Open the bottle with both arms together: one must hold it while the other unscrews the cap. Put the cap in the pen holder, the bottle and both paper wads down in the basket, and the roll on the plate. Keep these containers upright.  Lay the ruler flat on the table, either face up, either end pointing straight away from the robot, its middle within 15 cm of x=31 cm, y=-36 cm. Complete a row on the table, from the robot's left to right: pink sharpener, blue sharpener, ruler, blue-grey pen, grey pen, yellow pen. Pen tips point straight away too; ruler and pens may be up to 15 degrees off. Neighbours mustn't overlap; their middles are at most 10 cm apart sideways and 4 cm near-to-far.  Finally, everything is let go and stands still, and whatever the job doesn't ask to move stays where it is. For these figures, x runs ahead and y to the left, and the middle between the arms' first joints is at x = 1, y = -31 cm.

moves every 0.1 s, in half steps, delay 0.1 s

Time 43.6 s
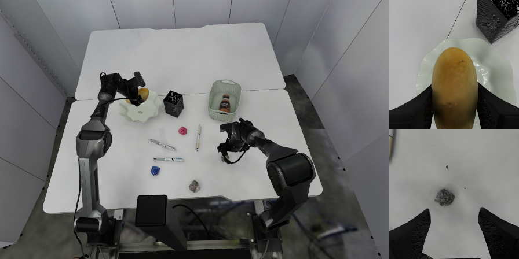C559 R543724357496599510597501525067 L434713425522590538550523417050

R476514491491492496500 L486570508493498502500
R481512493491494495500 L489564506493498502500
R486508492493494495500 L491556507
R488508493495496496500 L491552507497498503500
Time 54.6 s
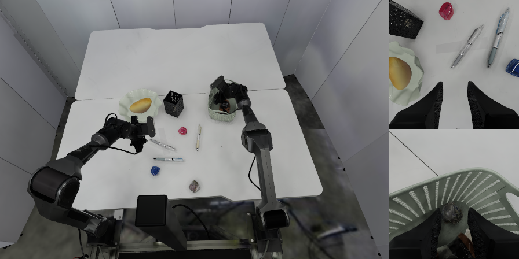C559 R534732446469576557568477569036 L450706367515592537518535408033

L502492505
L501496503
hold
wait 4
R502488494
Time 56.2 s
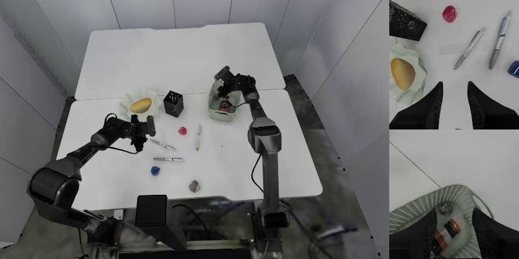C559 R537709441469574559569475568055 L450705368515591539519536409033

R446484433481494499500
R439502436481492499500
R433514434480492497500
R434516432480492497500
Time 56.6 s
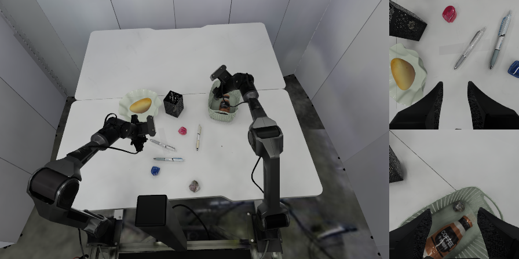C559 R529705431466578552568482571063 L450705368515591539519536409033

R431516429480492497500
R450512445486494497500
R454512442487494495500
R452512435485494494500
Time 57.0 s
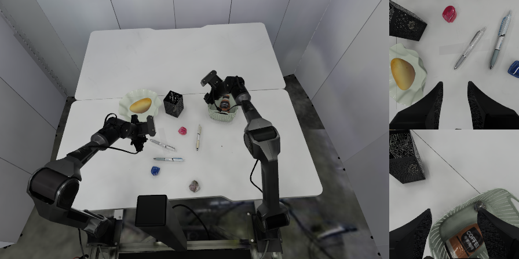C559 R520707424465582546566487574063 L450705368515591539519536409033

R446512428483492494500
R457508443487494495500
R460510438485494494500
R459512429486494492500
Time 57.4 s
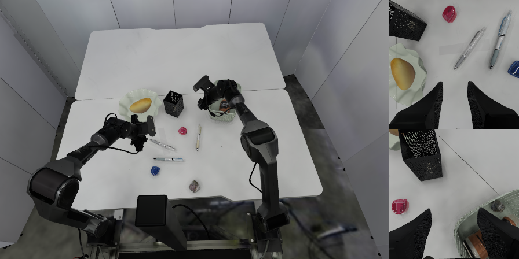C559 R513708415464585539563491577063 L450705368515591539519536409033

R455516416484492492500
R465512433486494492500
R468512432486494492500
R468512426486494492500
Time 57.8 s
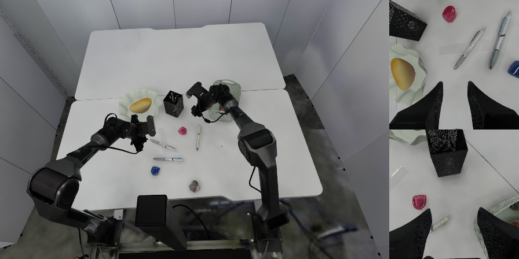C559 R506709406465588533561495579063 L450705368515591539519536409033

R465514412485492490500
R471512429486494491500
R476512427486494491500
R479514421485494488500
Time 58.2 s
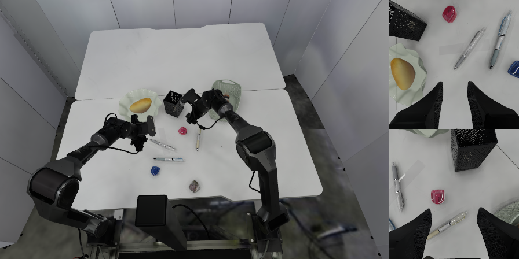C559 R500711395466590527559498581063 L450705368515591539519536409033

R477516408483494487500
R483512427487494489500
R486512424489494489500
R490512419487494489500
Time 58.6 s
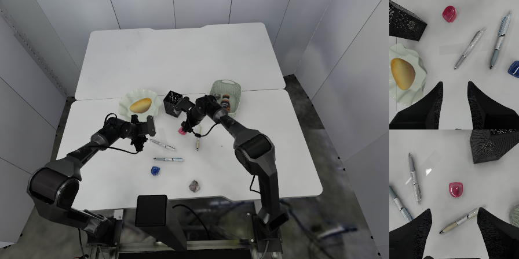C559 R496712385469593520557501582063 L450705368515591539519536409033

R488514408486494486500
R491510428490494488500
R497512424490494488500
R502514417489494485500
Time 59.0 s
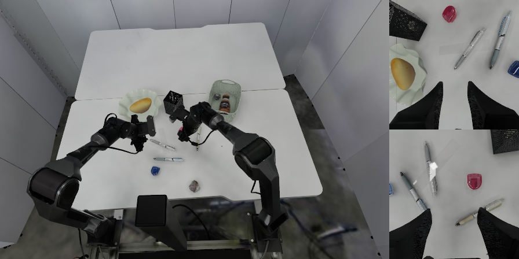C559 R493714373472595514555504583063 L450705368515591539519536409033

R502516405487492484500
R501510423490494486500
R508510424490494486500
R512512417491494484500
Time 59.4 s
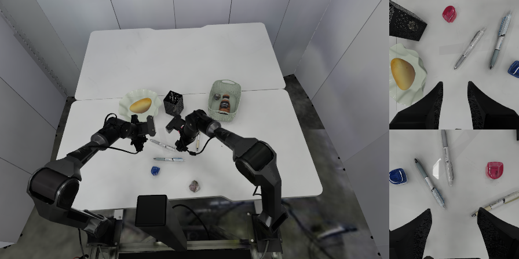C559 R492715362477597509553505585063 L450705368515591539519536409033

R515516405490492481500
R513512426491494484500
R520512426491494484500
R526512420492494482500
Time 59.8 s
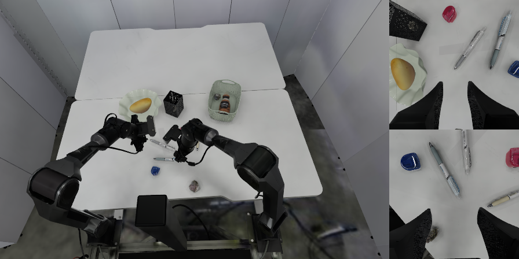C559 R491717350482598505551505586063 L450705368515591539519536409033

R531514407491494479500
R526510426494494483500
R531512429494494483500
R537514426494494481500
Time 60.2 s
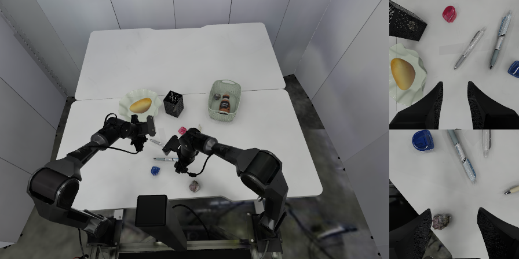C559 R494718338488599501549505587063 L450705368515591539519536409033

R539516421494492481500
R535512436496494483500
R532518450498494484500
R530524460497496486500
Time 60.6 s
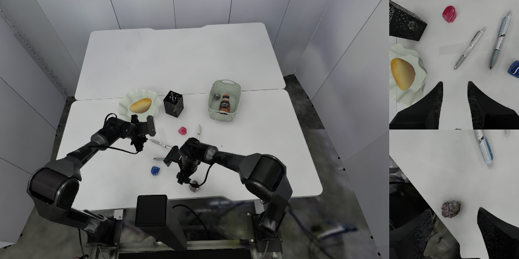C559 R497720329494600498548504588063 L450705368515591539519536409033

R529526464499496487500
R527524469500496489500
R520518476501496492500
R515512482500496494500
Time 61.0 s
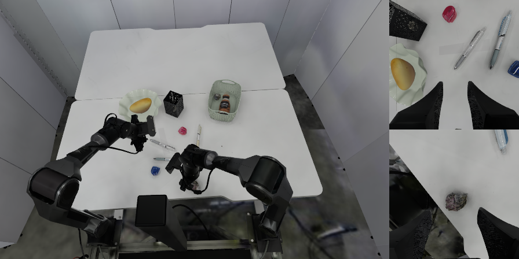C559 R500724323499600496547504588063 L450705368515591539519536409033

R513512488500496494500
R514516492502496494500
R514520492502498494500
R514524492500498494500
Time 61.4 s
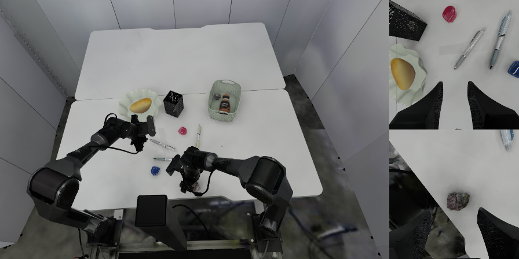C559 R500725323499600497547503588063 L450705368515591539519536409033

R514520492500498494500
R514516492500496494500
R514512492500496494500
R514510492500496494500
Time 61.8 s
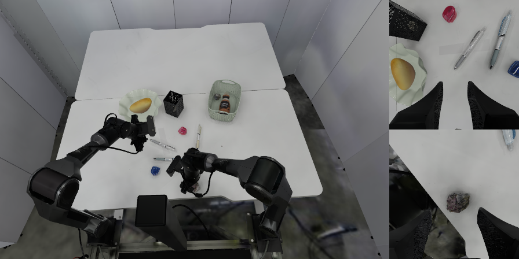C559 R500726322499600497547503588063 L450705368515591539519536409033

R514510492500496494500
R514510492500496494500
R510508495500498494500
R507504498
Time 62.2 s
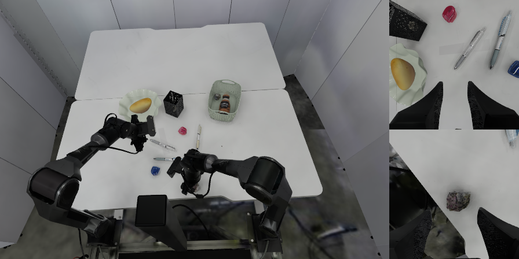C559 R501727322500600497546502589063 L450705368515591539519536409033

R504502500
hold
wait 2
R499512504499502497500
R498526510497502497500
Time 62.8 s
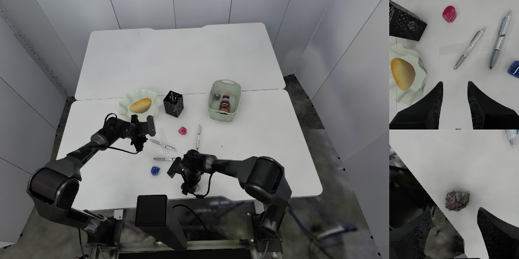C559 R502727322502600498546501589063 L450705368515591539519536409033

R498544510
R496556511500502500500
R494548511
R497538507
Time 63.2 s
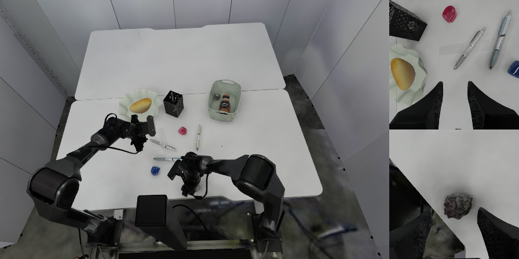C559 R502735322505600496546502589063 L450705368515591539519536409033

R497518507
R497508507
R500502506
R500500506
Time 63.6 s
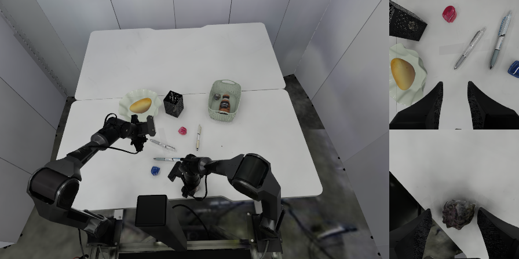C559 R502738322504600496546501589063 L450705368515591539519536409033

R500500506500502500460
R500500506500502500460
R500500506502502501460
R498498506501502503464
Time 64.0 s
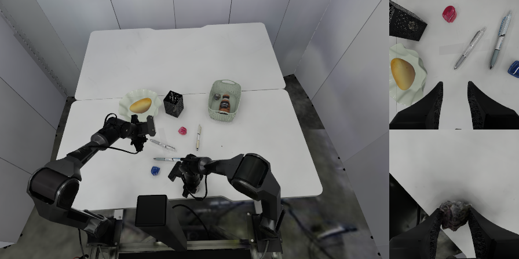C559 R502739322505600496546501589037 L450705368515591539519536409033

R497498503501500503464
R499498502500500500464
R498484499
R500472500
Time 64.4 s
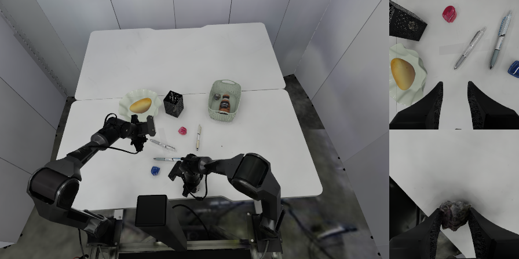C559 R502739323504600496547501588037 L450705368515591539519536409033

R497444501
R500422500
R501424498
R503438497
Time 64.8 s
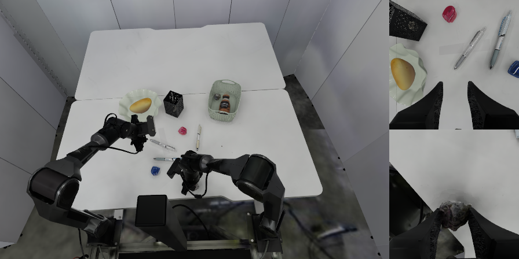C559 R501731323504600497547501588037 L450705368515591539519536409033

R503462497
R503478497
R503488499
R503490499
